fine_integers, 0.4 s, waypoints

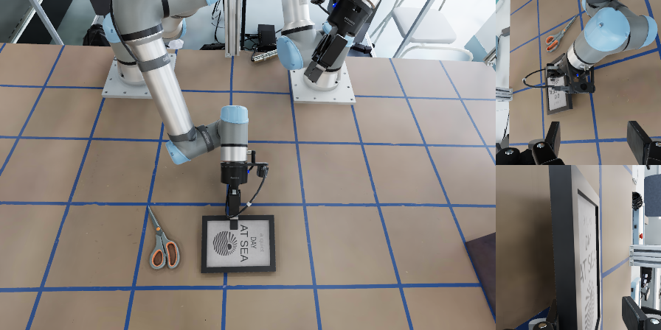R 633 15 60, 85 1 -53, 53 0 85, 56. L 363 193 353, 46 -44 -77, -83 10 -55, 66. Camera 869 11 802, -50 5 -87, 1 100 5
63287,1522,6009,16038,16131,8943,5644,36320,19289,35253,-17725,22558,-10276,6556

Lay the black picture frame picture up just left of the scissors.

62564,1586,4385,16996,17007,7982,8760,36259,19290,35245,-17734,22572,-10348,6540
